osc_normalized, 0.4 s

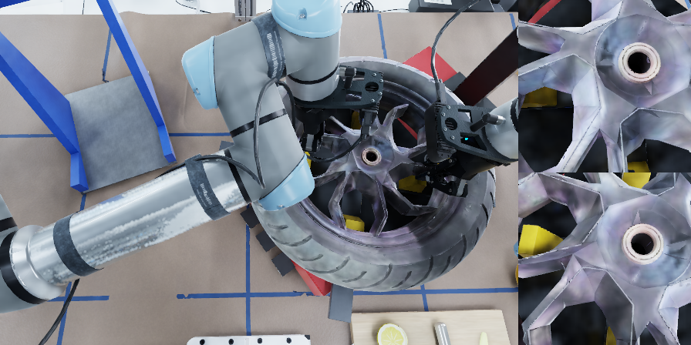R 411 -334 216, 4 18 -98, 99 -14 2, 16. L 483 -143 208, -9 -19 -98, -97 26 4, 16. Camera 211 -19 794, 33 -2 -94, -3 -100 1

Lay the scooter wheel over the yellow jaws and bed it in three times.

[-0.011, 0.003, 0.001, -0.004, 0.012, 0.009, 1.00, 0.008, 0.000, 0.002, -0.005, 0.003, 0.006, 1.00]
